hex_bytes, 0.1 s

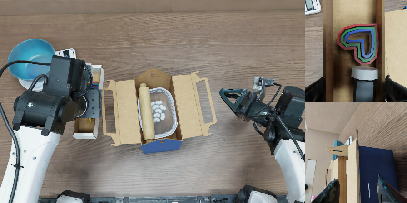R 205 711 290, -74 29 60, 39 92 3, 36. L -180 640 243, 4 91 40, 100 -3 -2, 54. Camera 900, -1 93 36, 100 1 0

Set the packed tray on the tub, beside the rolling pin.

8008008008008008009B880789A8088047F17E3735
